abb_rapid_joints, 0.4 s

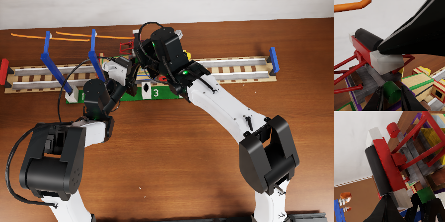R joints 33 117 96 -8 -7 85, 500 91 213, 66 57 -49, -37 -32 -87, 0. L joints -9 113 47 62 23 2, 487 102 165, 84 -54 -6, -54 -84 0, 19. Camera 29 22 899, 37 -1 -93, -4 -100 0
T_ROB_R: MoveAbsJ [32.6,117.5,95.7,-8.0,-7.1,84.9], vmax, fine, tool0;
T_ROB_R: g_MoveTo 0.0;
T_ROB_L: MoveAbsJ [-9.3,112.7,46.6,62.0,23.3,2.4], vmax, fine, tool0;
T_ROB_L: g_MoveTo 18.6;

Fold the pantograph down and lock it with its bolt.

T_ROB_R: MoveAbsJ [32.6,118.8,95.4,-9.0,-6.5,85.0], vmax, fine, tool0;
T_ROB_L: MoveAbsJ [-9.6,112.7,46.7,61.9,23.4,2.3], vmax, fine, tool0;
T_ROB_L: g_MoveTo 0.0;
